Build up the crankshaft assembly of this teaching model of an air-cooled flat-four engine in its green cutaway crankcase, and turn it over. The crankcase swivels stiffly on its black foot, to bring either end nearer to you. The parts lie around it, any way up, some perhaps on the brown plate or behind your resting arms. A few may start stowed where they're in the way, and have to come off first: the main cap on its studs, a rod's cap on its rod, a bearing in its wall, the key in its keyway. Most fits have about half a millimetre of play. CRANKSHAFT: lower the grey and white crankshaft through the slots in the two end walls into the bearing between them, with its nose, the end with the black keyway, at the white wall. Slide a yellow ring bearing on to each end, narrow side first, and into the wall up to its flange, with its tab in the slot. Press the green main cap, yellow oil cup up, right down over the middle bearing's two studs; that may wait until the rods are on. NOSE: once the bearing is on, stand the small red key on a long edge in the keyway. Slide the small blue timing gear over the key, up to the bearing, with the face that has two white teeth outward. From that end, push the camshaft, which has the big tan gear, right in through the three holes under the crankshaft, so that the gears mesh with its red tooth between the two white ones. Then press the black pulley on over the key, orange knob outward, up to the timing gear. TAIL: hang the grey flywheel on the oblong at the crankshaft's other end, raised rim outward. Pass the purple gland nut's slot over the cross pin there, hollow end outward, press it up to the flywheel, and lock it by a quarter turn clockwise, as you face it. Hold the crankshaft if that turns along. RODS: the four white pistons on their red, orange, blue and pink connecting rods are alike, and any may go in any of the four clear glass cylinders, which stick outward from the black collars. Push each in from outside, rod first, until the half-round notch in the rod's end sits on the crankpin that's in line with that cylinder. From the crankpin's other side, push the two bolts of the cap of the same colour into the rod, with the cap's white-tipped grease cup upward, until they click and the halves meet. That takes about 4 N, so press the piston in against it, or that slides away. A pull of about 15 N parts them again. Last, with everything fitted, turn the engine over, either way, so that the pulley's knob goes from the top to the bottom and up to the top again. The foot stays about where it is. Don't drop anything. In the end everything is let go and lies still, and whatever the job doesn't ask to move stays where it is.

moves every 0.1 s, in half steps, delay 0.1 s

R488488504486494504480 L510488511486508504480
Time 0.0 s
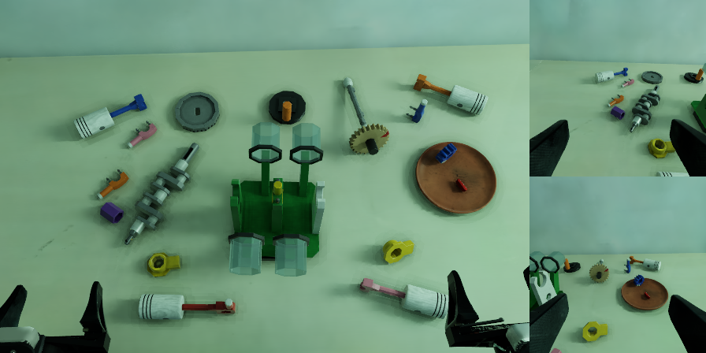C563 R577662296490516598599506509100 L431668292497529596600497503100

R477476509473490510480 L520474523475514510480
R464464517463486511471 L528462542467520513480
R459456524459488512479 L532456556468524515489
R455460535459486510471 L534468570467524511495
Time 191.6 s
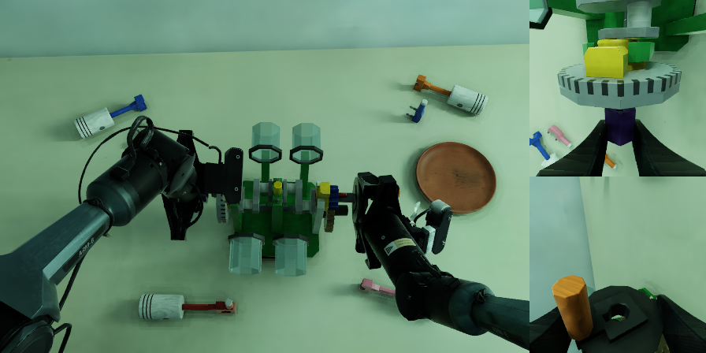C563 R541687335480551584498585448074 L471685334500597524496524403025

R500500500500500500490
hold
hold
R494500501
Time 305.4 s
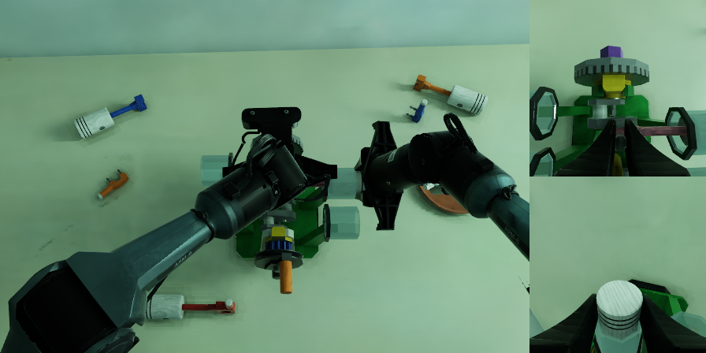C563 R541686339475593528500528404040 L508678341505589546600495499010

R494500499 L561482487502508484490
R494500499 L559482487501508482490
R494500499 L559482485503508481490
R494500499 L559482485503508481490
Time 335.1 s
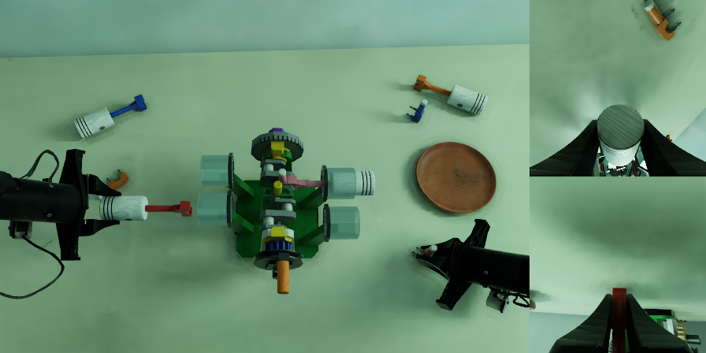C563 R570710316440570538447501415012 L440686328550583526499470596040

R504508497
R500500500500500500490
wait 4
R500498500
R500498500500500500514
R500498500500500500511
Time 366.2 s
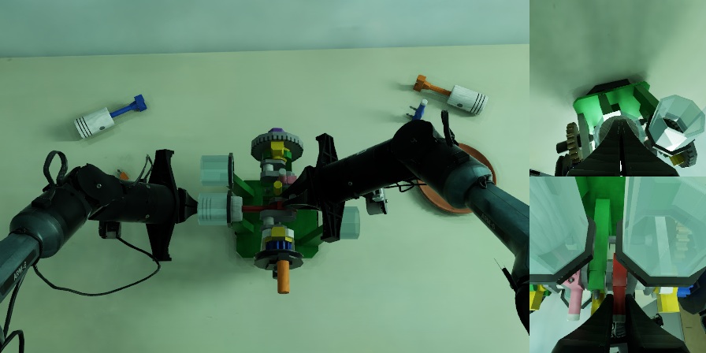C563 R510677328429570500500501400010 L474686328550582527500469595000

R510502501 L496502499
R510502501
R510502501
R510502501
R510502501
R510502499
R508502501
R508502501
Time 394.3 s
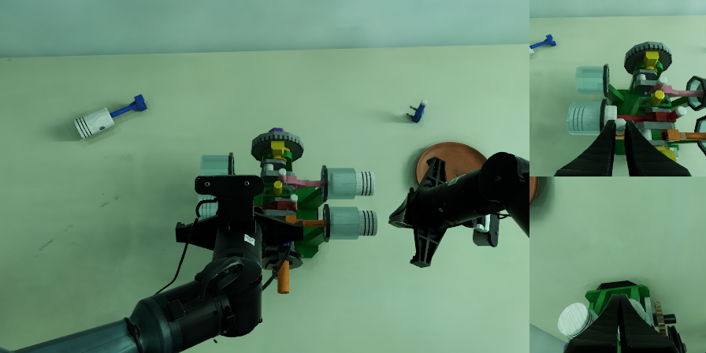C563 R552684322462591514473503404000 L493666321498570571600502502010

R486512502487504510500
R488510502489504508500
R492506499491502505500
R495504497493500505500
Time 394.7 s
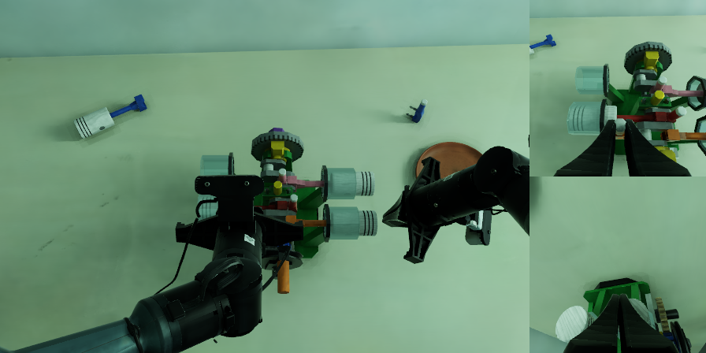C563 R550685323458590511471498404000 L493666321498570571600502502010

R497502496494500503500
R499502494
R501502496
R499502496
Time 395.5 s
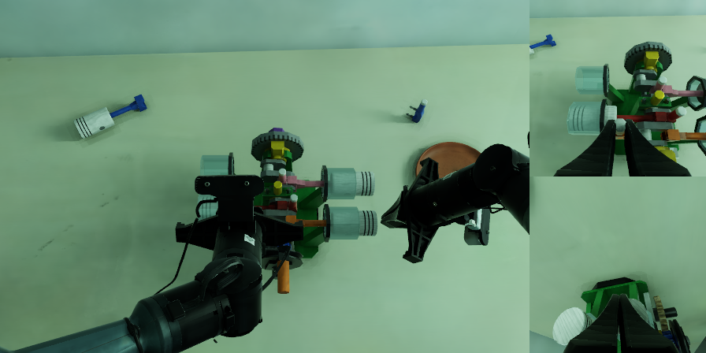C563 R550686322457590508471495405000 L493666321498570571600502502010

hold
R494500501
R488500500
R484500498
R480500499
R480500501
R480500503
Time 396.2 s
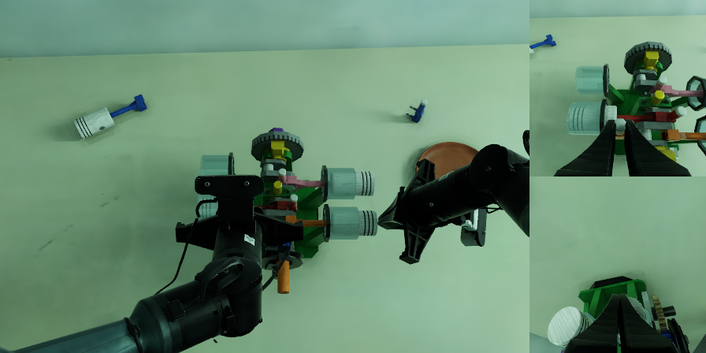C563 R548686322457590507471494405000 L493666321498570571600502502010

R480500505
R480500505502502502500
R480500505
R480500505
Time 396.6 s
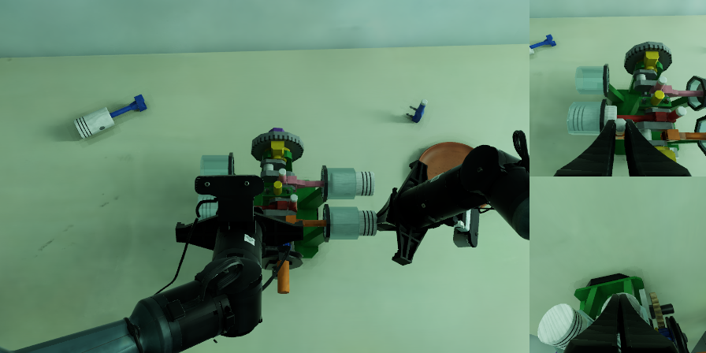C563 R546686321457590507471493405000 L493666321498570571600502502010

R480500505
R480500505
R479498505
R480498505
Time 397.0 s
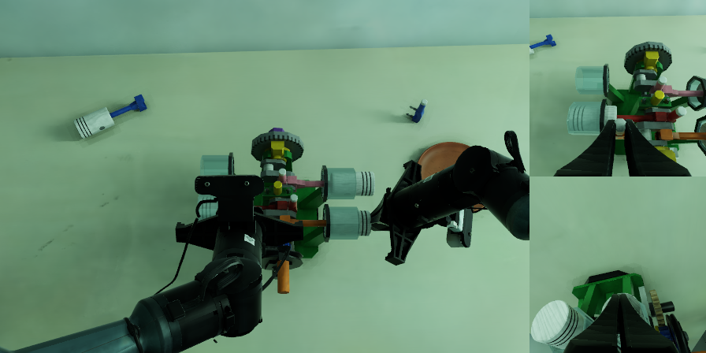C563 R543686321456590507471493405000 L493666321498570571600502502010

R479498505
R479500505
R480500505
R486500504
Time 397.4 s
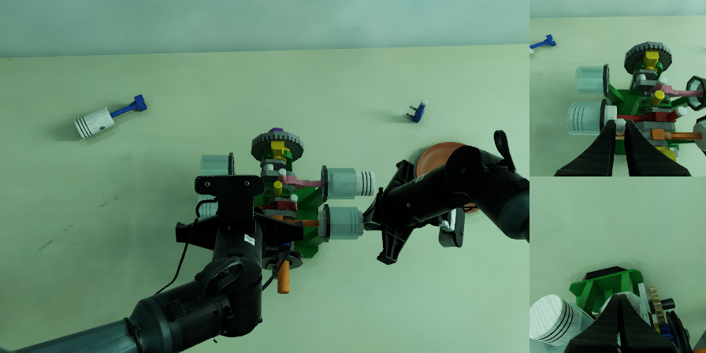C563 R540686321456590507471493405000 L493666321498570571600502502010

R492500503
R494500503
R495500505
R496500503
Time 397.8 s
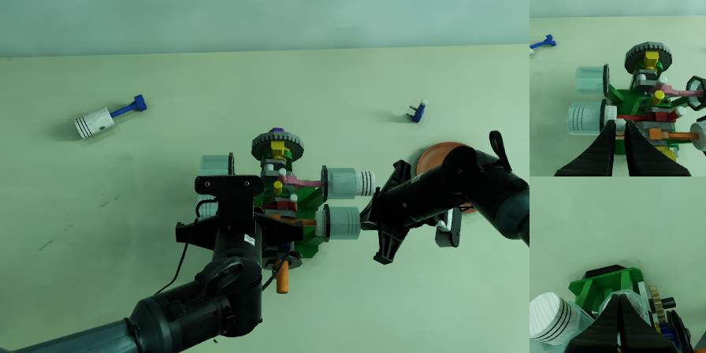C563 R539686321456590507470493405000 L493666321498570571600502502010

hold
hold
hold
hold
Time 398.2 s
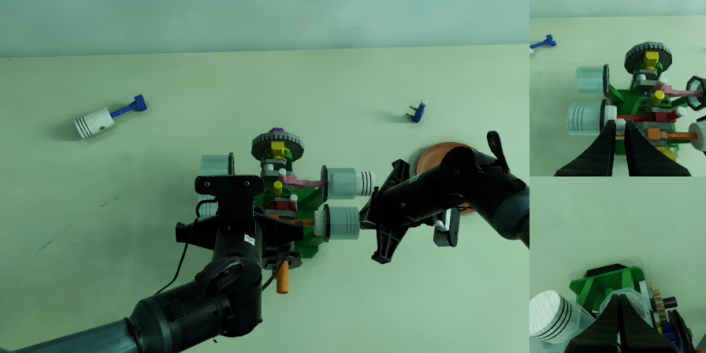C563 R539686322456590508470494405000 L493666321498570571600501502010

L502506500
L502512502502502500490
L502514502
L502516502
L502518502
L502518502
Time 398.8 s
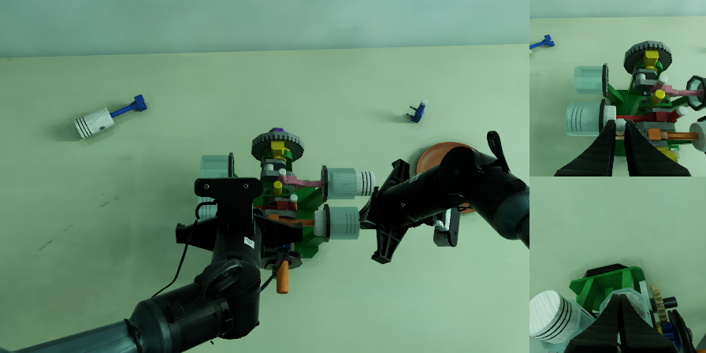C563 R539686322456590508470494405000 L493668321499569572600501501010

L502522500
L502526500
L500524500
L500524500
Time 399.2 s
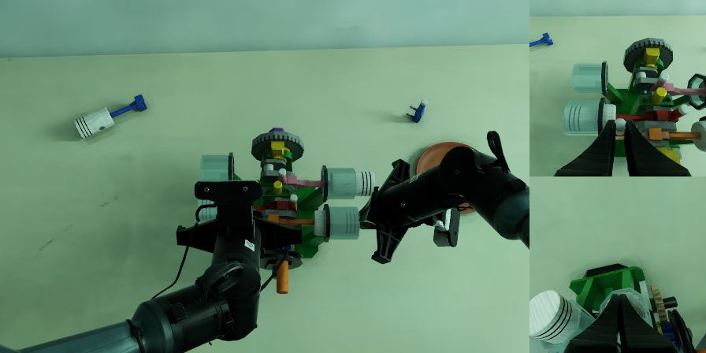C563 R539686322456590508470494405000 L493670321499569572600500501010

L502524502
L502522502
L500524500
L500526500
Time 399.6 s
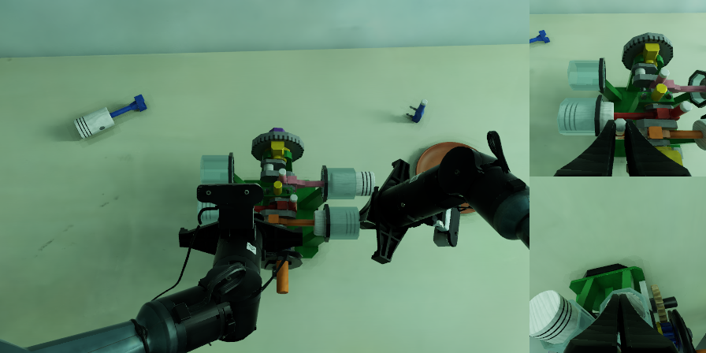C563 R539686322456590508470494405000 L494672321500569572600500500010

L500524500
L500520500
L500516500
L504512501
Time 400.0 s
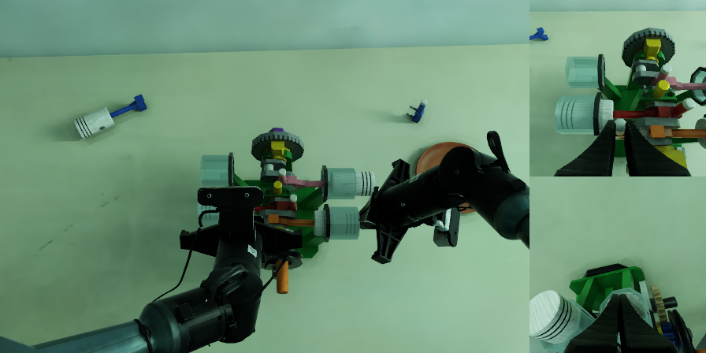C563 R539686322456590508470494405000 L494674321500569572600499500010

L510510501
L514510500
L518506499
L516502500
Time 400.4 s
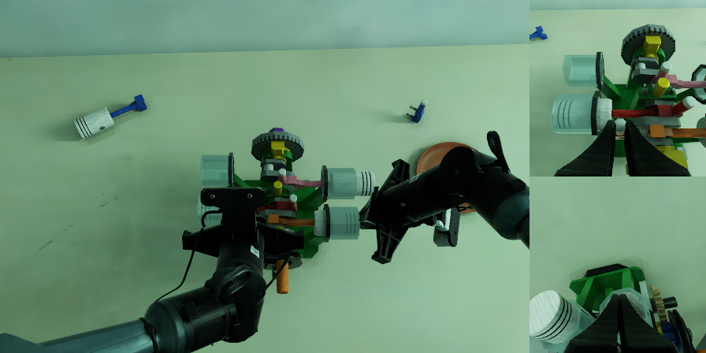C563 R539686322456590508470494405000 L495675321500570572600500500010

L512502500
L506504499
L504504499
L502504500
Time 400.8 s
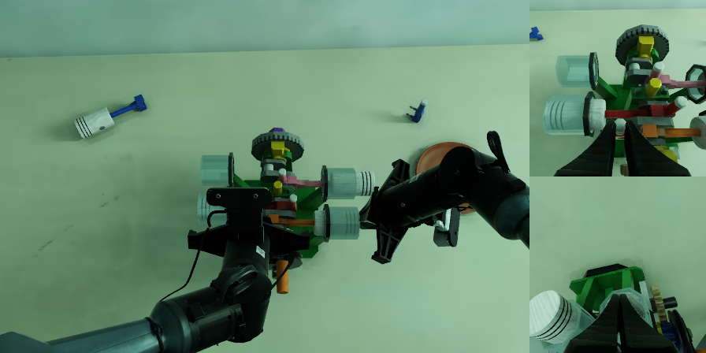C563 R539686322456590508470494405000 L496675321501569572600500499010

hold
hold
hold
hold
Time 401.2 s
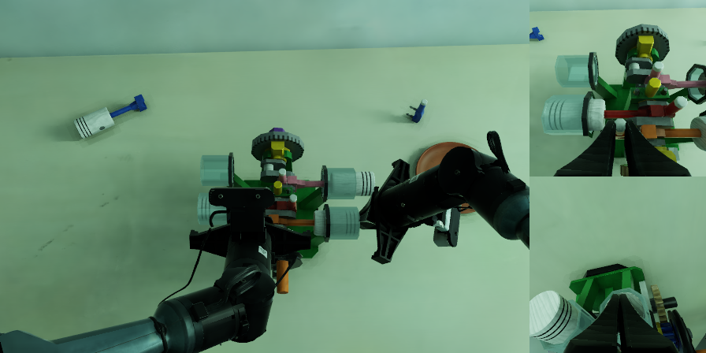C563 R539686322456590508470494405000 L497675321500569572600501500010

hold
hold
R496500501 L500500498
R492500501 L499502496
R492498501 L502502498
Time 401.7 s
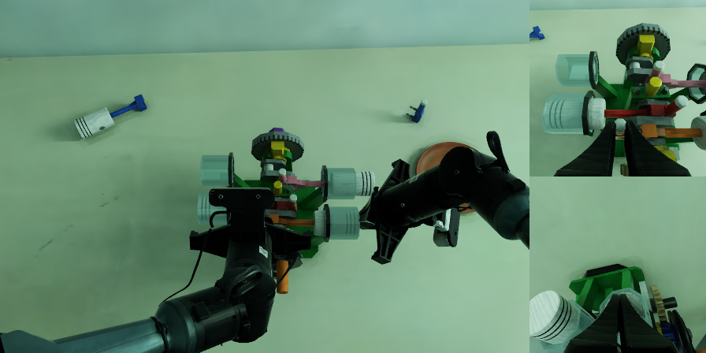C563 R539686322457590508470494405000 L497675321499570572600501500010

R492498501
R492498501 L502502500
R490498501 L504502499
R490498501 L506500499
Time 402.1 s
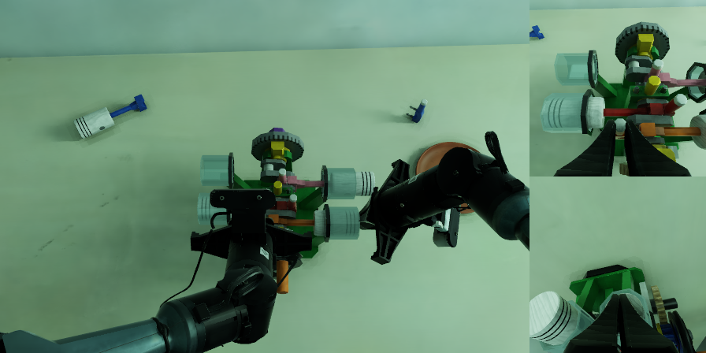C563 R539686322457590508470494405000 L497676321499570572600501500010

R490498501 L510500499
R490498501 L512498500
R490498501 L516498498500502498490
R490498501 L512498498
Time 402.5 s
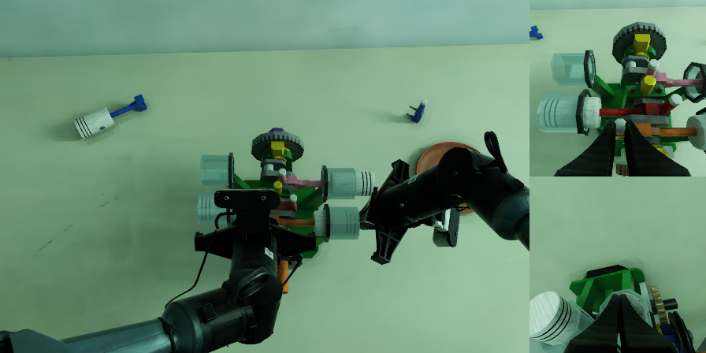C563 R539686322458590508470494405000 L498676321499570572600501500010

R490498501 L514496498
R488498500 L520496495501504496490
R488498500 L521494495501506494490
R488498500 L523494495501508494490
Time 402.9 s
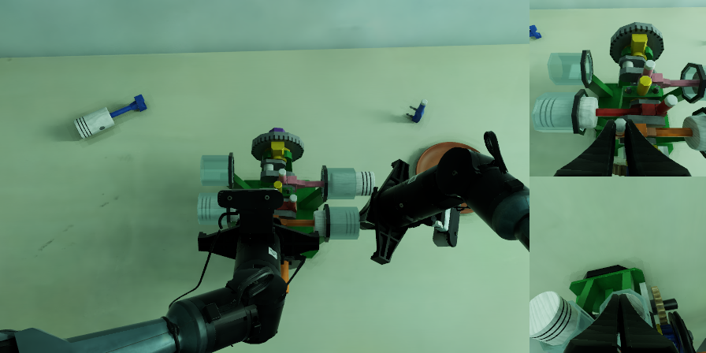C563 R539686322458590508470494405000 L499676321499570572600501501010

R486498500 L529492494501508492490
R486498500 L531492493501508492490
R488498500 L535490493501508492490
R486498500 L537490493501510492490
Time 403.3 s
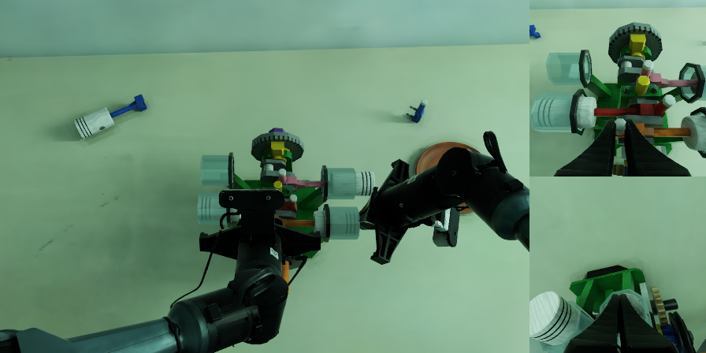C563 R539686322458590508470495405000 L500676321499570572600500500010

R486498500 L535490493501510492490
R486498500 L535490493501508492490
R486498500 L539490492501508492490
R486498500 L541490492501510490490
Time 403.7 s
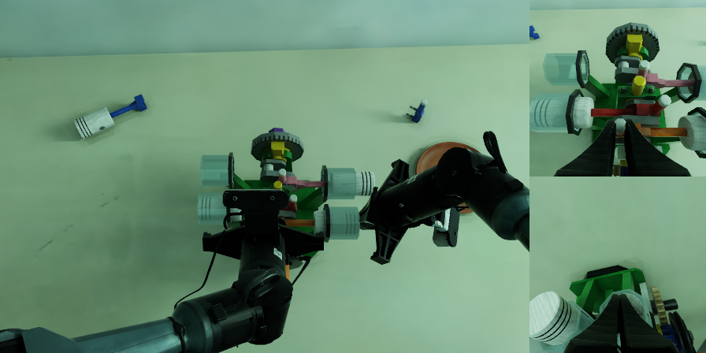C563 R539686322458590508470495405000 L501676321499569572600501501010

R486498500 L541490492501510490490
R486498500 L541490492500510488490
R486498500 L541490492500510488490
R486498500 L541488492500512488490
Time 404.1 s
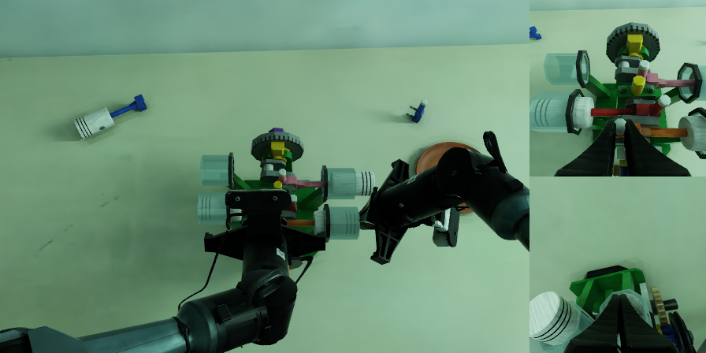C563 R539686322458590508470495405000 L501676321498569572600502501010

R486498500 L539490492500512488490
R486498500 L539490492500512488490
R486498500 L539490492500510488490
R486498500 L539490492500510488490
R486498500 L537490493500512488490
R492498501 L524494497501510492490
R498498500 L514500498499508496490
R500498500 L506502499500506498490
R502498502 L502502500500506498490
L498504500498504500490
L492506503
L486508504498502502490
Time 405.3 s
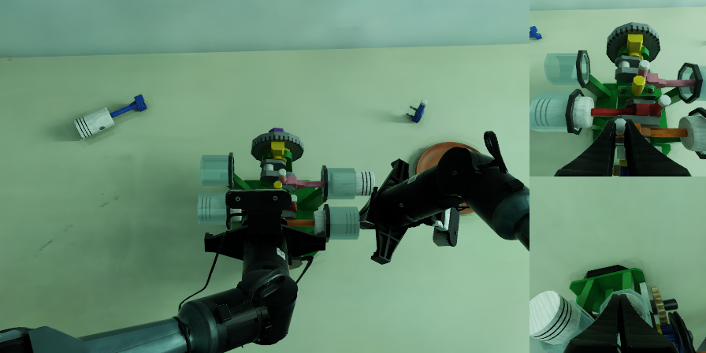C563 R539686322458590508471495405000 L501676321497569572600502502010

L482510505499500504490
L477510505499498506490
L477510505499498506490
L478510503499498506490
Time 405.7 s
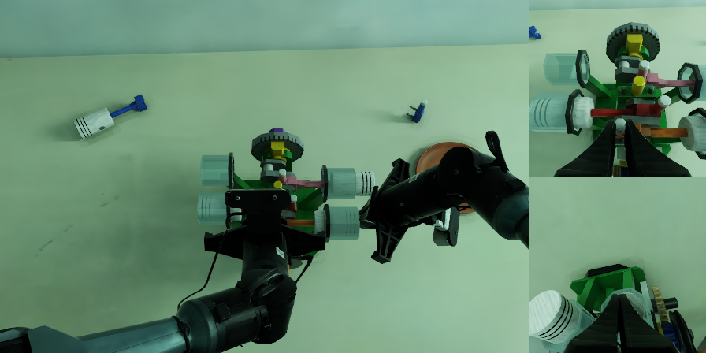C563 R539686322457590508470495405000 L501676321498569572600502501010

L480510503499500506490
L480510503499500506490
L482510503499500506490
L480510503
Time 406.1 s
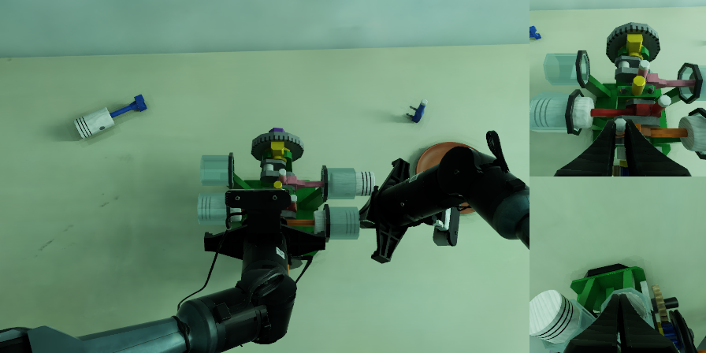C563 R539686322457590508470495405000 L501676321498569572600502501010

L484508502
L484508502
L486506502
L486506502
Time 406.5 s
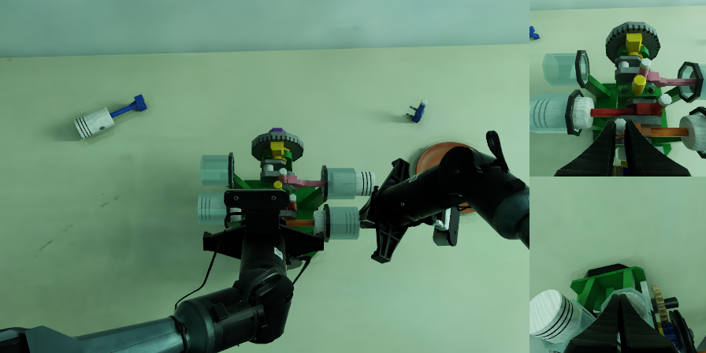C563 R539686322457590508470495405000 L501676321499570572600502500010

L486506502
L488504502
L488504502
L488504502
L490504501
L490504501
L490504501
L498500500500500500490
L506494499500502498490
L506496499500500498514
L504496499500500498509
L506496499500500498506
L514492498
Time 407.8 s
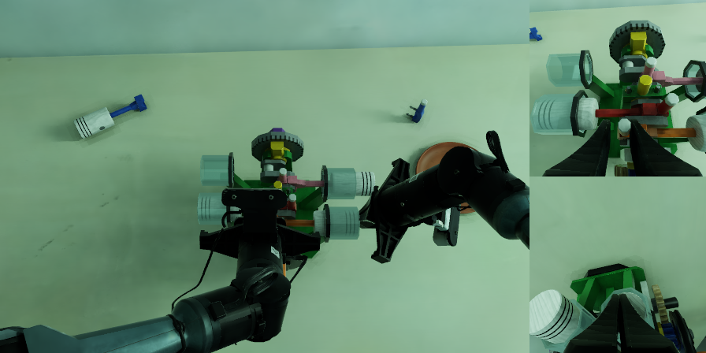C563 R539686322457590508470495405000 L499677321497570572600504499020

L514492498501500494500
L514492498501500494500
R521498505504492497500 L512484484
R542496512510486497500 L508474471499498496500
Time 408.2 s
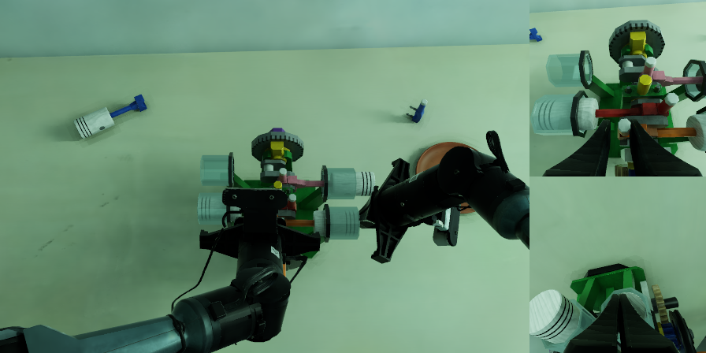C563 R539686322457590508470495405000 L499677321497570572600505499020

R548490523519476491500 L499460462499494494500
R543484532527468488500 L494448458497492494500
R536480537530462486500 L476454485494480487500
R536478537532460483500 L467464513491472481500
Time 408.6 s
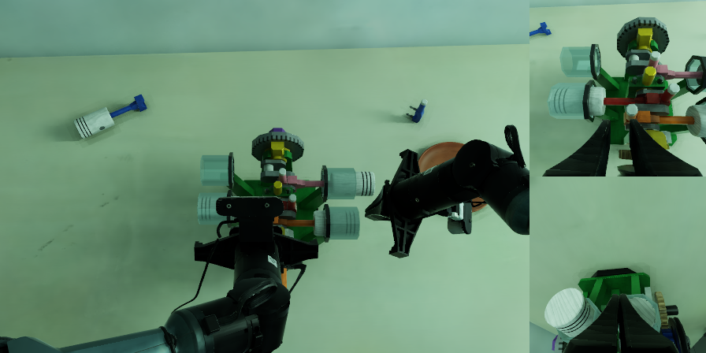C563 R544685326457590511482504402000 L497673316494571570600504504020

R533480536530460484500 L466474529490468473500
R533480536530460482500 L459478540490464471500
R533480536529460480500 L459478540492464471500
R535482535529460480500 L464476542493466469500
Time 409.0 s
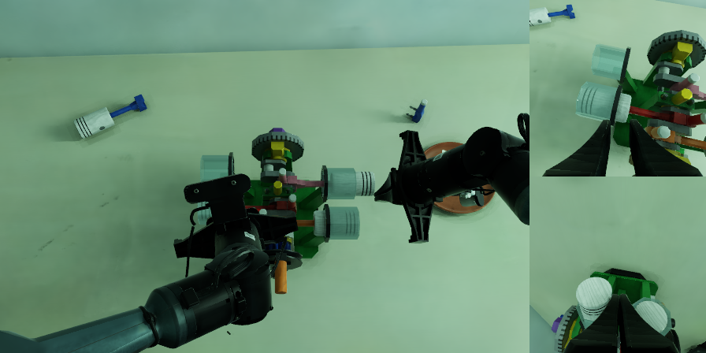C563 R548681332460590518504521402000 L488672320487577562597496525020

R536482537529460478500 L463476540495466468500
R536484537529460478500 L466474541495466466500
R534484540529460476500 L468474543497466466500
R534486542527460474500 L470474545499466466500
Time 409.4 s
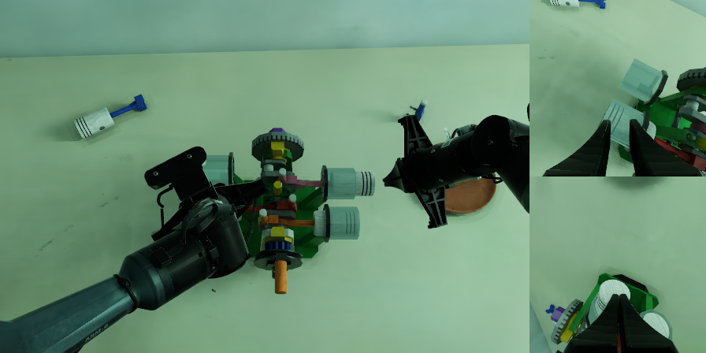C563 R551678337463590523527534410000 L478672326483583553587487548020

R537486543527460474500 L470476547499466466500
R539488545525460474500 L471476549501466465500
R539490547524460472500 L471480553503466467500
R537492549524460470500 L472484555503466467500
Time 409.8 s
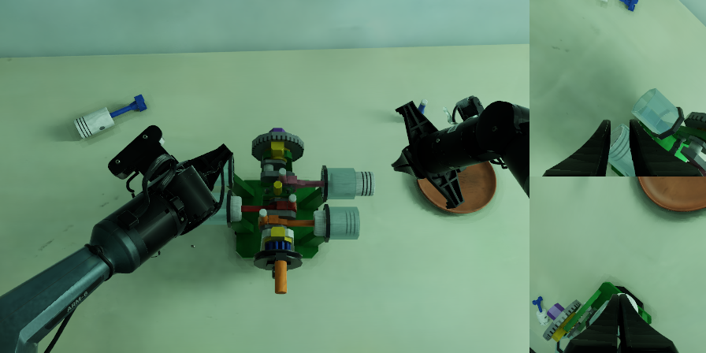C563 R555675344467590528549542424000 L470671332484588545571478567020

R539494549524460470500 L470490561503466467500
R540494553522460471500 L467494563501466467500
R542498555522460471500 L465496568504466469500
R543500556522460469500 L464498572504464469500
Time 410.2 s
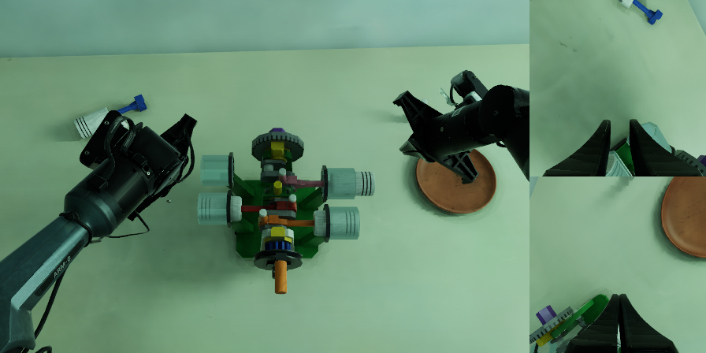C563 R559675352472590532569542442000 L461672339487591539550472582020

R543502556520460469500 L460502574506466471500
R543504558520460469500 L458504575506466471500
R535502543515472476500 L474498558507478479500
R534506542513472476500 L472500559507478481500
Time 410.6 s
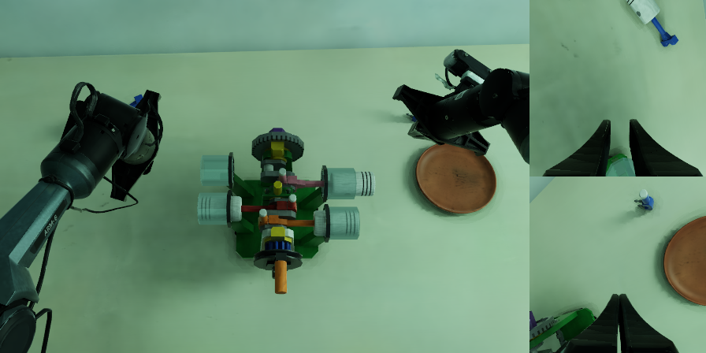C563 R563676360476591535585537462000 L452675348492594534527469591020

R535508545514472474500 L465504566509476480500
R534506542513474476500 L472502561510480482500
R536508541513474476500 L464506562510478482500
R537508547513472476500 L459510565510476482500
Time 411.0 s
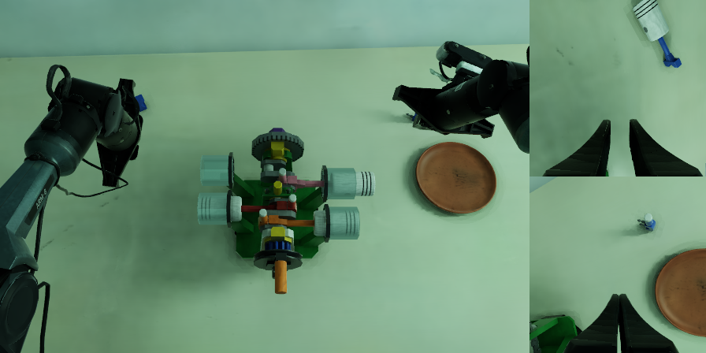C563 R566678365480591536593530477000 L445679354495595531511469595020

R537508545513474478500 L461508562510478482500
R537510545513474476520 L452510561510476482500
R537512545512472474520 L448512562510474482500
R537510543513474476512 L450510560512476484500
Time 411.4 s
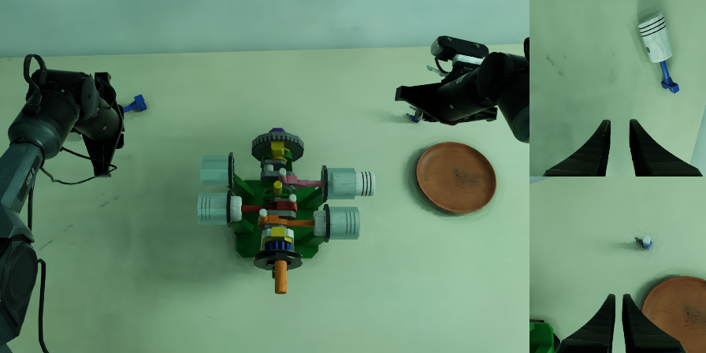C563 R569681371483591536597522492013 L437684361499596529493471595020

R539512545513474476505 L446512558512476484519
R539514547512474474505 L442514559512474484519
R539514547512474474500 L440514557512474484509
R535524545511476476500 L435516556514476486515
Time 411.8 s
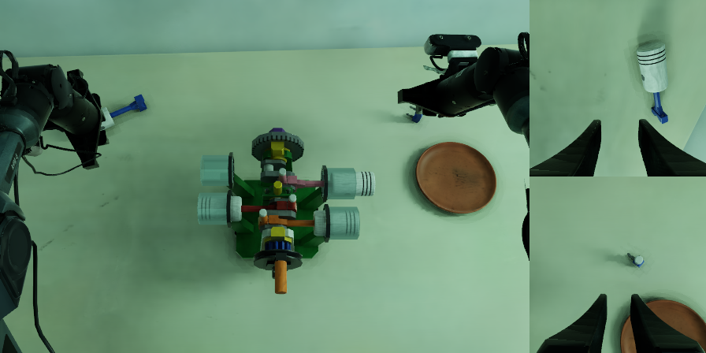C563 R573685377486592538599512508023 L426689366503596529476473593038

R530528542509482480500 L439514551514476488515
R526528539510486484500 L446510548515480490508
R523522535508488487500 L456504545513484492500
R520506527508492489500 L470504543513488494500
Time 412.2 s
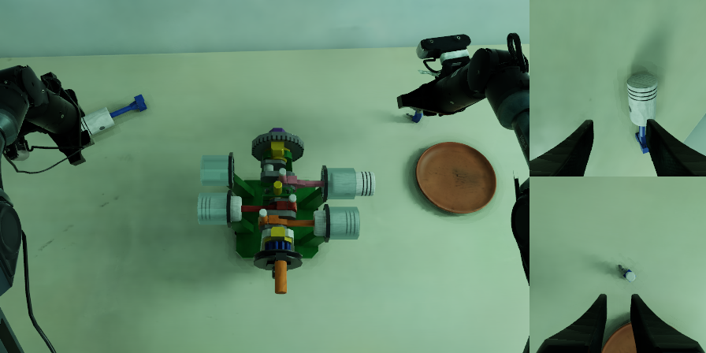C563 R575691382489592538598505518023 L416695371507595530462474589052

R519496519507496491500 L479504539512492498500
R518488514507498493500 L485502535512494500500
R518488512507498495500 L487498534512496500500
R518490510507500495500 L489496534512496500500
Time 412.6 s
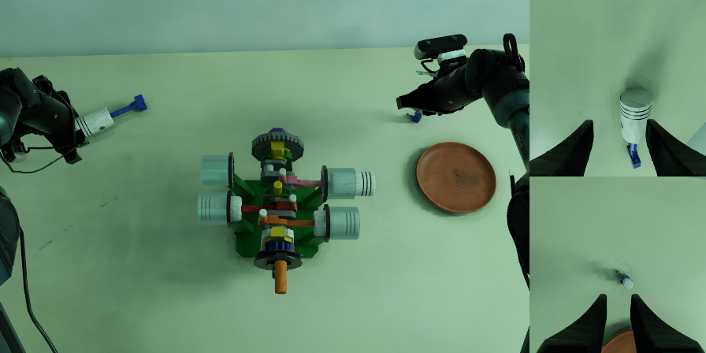C563 R575693384489592538598503521023 L413699373508595531457475587052

R516490510507500495500 L489494534512496500500
R513490506505500495500 L488494532512496500500
R508492503 L488494532512496500500
R504494501 L490490530512496502500
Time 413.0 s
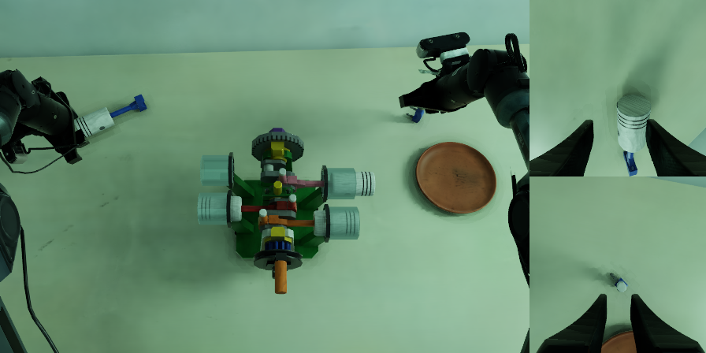C563 R577692385491591540598501521023 L411702374509595531454476586052

R502494500 L494486529512498502500
R500494500 L496482527512498502500
L498480527513500504500
L498480527513500504500
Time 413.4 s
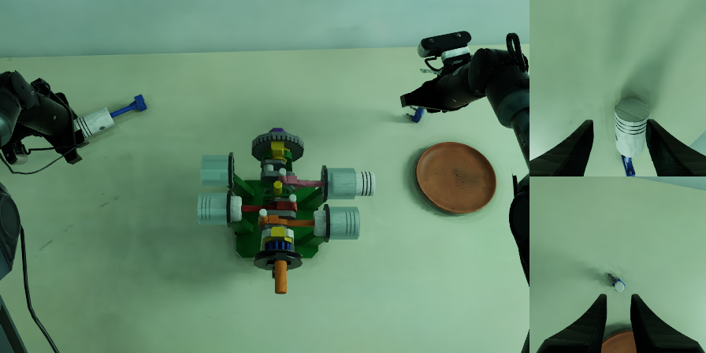C563 R577692385491591541598500521023 L411703374509595531453476585052

L497480525513500504500
L497484521508500503500
L498488512506500501500
L499492506
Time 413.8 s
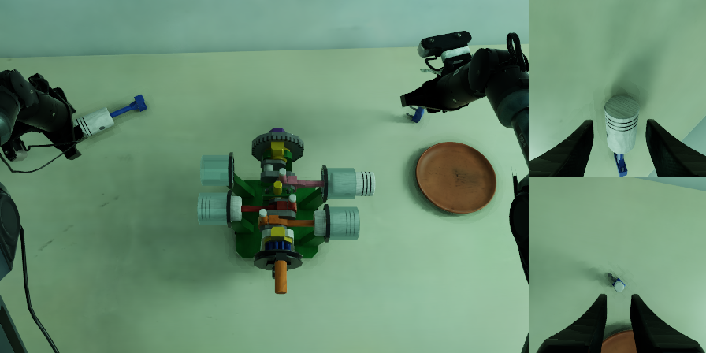C563 R577692385491591541598500521023 L410701377507593535453472584052

hold
hold
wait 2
R499516506 L505516503
R498528512498502500500 L507528507
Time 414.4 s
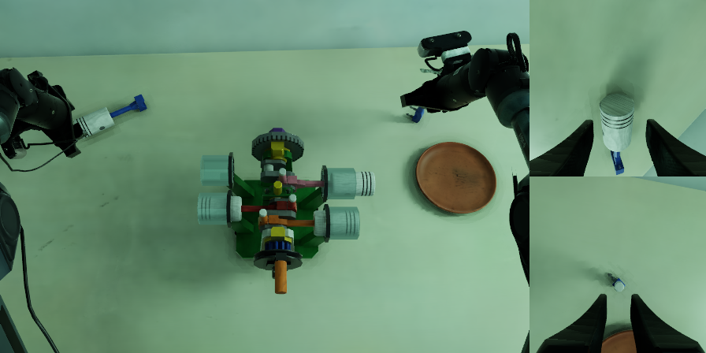C563 R577692385491591541598500521023 L410701378507593537453471583052

R496534515 L507536509498500500500
R498530512 L507532507
R496526513 L509528507
R494522515 L508520511
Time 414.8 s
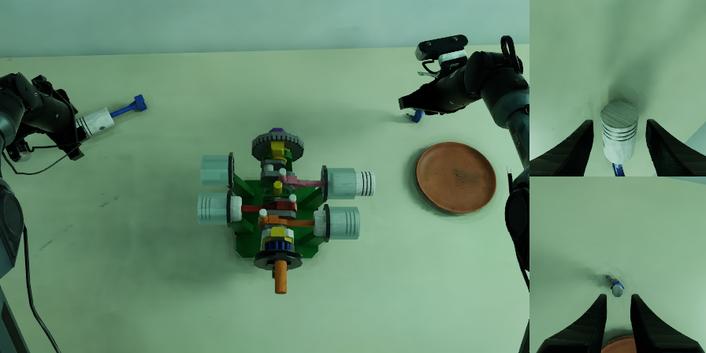C563 R578696386492591540598500520023 L410705378507593536453471584052

R494522515 L506518511
R494522513 L506518511
R494518511 L507516509
R494518511 L507516509
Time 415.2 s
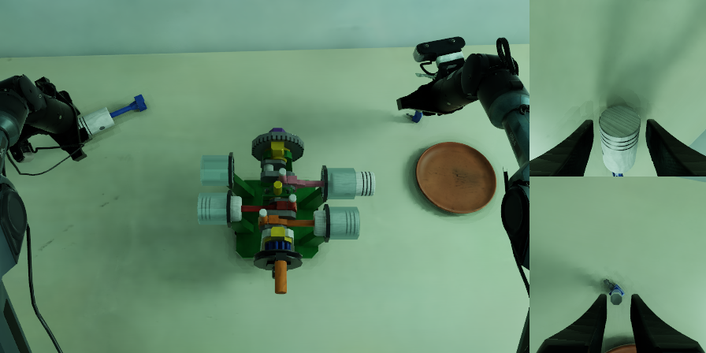C563 R578698387492591540598500520023 L410708379507593536453471584052

R492520511 L507518509
R492518511 L507514509
R493512509 L507510507
R495508507 L507506505
